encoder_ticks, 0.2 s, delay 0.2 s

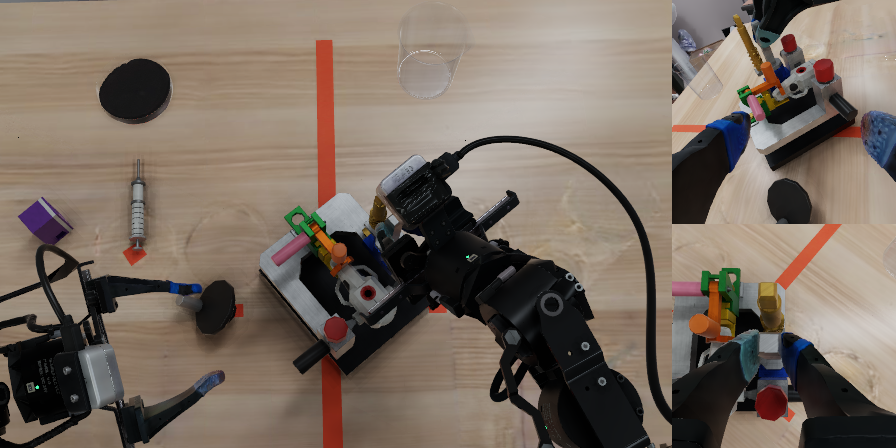R joints 11 24 -26 95 25 13 -49, 342 -63 137, 56 43 -70, 61 -79 0, 12. L joints -21 -56 65 72 -6 -22 -56, 245 101 159, 27 -95 -16, -93 -21 -30, 69. Camera 129 -4 816, 30 -1 -95, -4 -100 0
2177,2321,1758,3130,2335,2193,1495,12,1809,1412,2783,2864,1979,1797,1407,69

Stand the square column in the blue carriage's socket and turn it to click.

2177,2322,1756,3126,2335,2198,1501,29,1809,1412,2783,2864,1979,1797,1407,70
